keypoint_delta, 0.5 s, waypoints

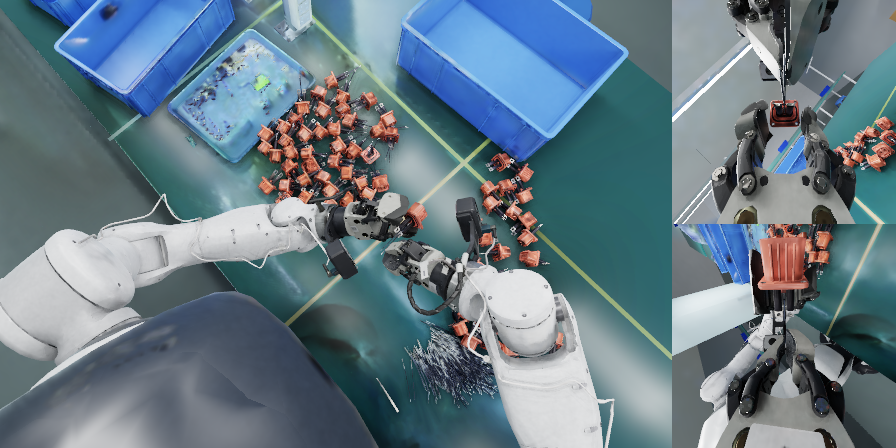R 94 718 143, -59 64 49, 43 76 -48, 1. L 127 734 200, 84 -53 -11, 42 77 -47, 42. Camera 1034, 0 97 25, 100 0 0

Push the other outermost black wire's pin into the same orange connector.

R504499505504504498500497502 L500500500482467520517532480
